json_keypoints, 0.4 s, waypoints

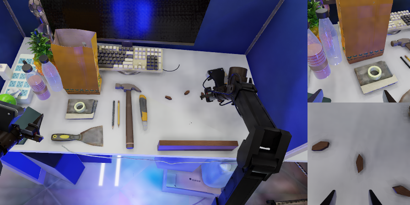R 490 -371 89, 53 12 -84, 23 -97 1, 34. L 335 299 201, 88 -33 -34, -35 -94 0, 61. Camera 0 -5 846, 50 -12 -86, -7 -99 10
{"right": {"points": [426.6, -385.3, 189.5, 483.8, -344.4, 88.6, 496.5, -396.9, 89.0]}, "left": {"points": [229.7, 338.5, 242.1, 321.0, 260.9, 200.9, 349.4, 337.2, 200.7]}}

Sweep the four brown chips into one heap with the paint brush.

{"right": {"points": [434.1, -556.4, 150.5, 506.7, -511.8, 61.7, 527.6, -561.0, 70.7]}, "left": {"points": [229.7, 338.2, 242.5, 321.1, 261.0, 201.2, 349.3, 337.0, 200.9]}}
